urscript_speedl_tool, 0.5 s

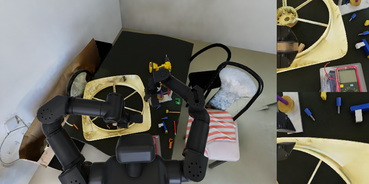R 64 1052 652, -2 98 17, -99 0 -13, 25. L -91 969 428, 4 94 34, -6 35 -94, 18. Camera 1185, -1 82 57, 100 2 0

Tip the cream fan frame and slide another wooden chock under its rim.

speedl(in_tool([0.000, 0.000, 0.000, 0.00, 0.00, 0.00]), a=5) # right
rq_move(194) # right
speedl(in_tool([-0.060, -0.068, 0.031, 0.14, 0.13, 0.20]), a=5) # left
rq_move(255) # left
